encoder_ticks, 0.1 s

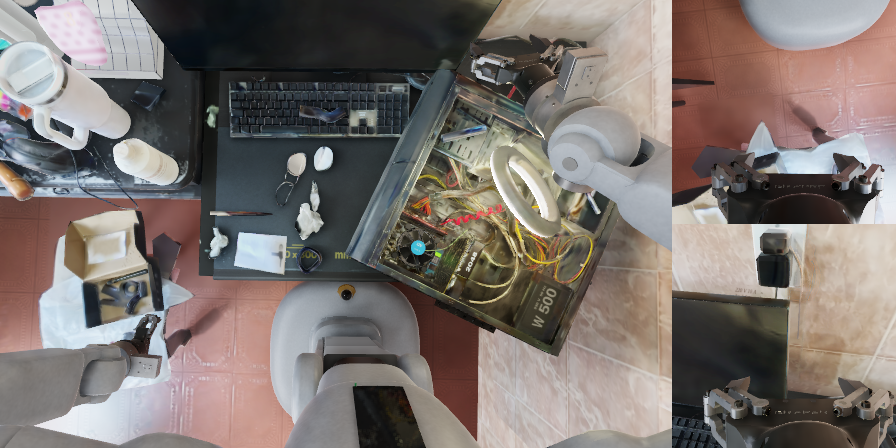R joints -121 -45 67 106 128 -3 29, 657 -221 312, 80 12 -59, 16 -99 1, 102. L joints 122 22 10 -114 -13 13 -6, 53 499 -57, -2 4 -100, -99 13 3, 94. Camera 295 74 971, 5 -2 -100, 2 -100 2
673,1533,2813,3251,3502,2014,2381,102,3437,2295,2160,752,1905,2199,1980,94

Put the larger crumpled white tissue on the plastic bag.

673,1533,2813,3251,3502,2014,2381,102,3408,2378,2141,657,1907,2234,1999,95
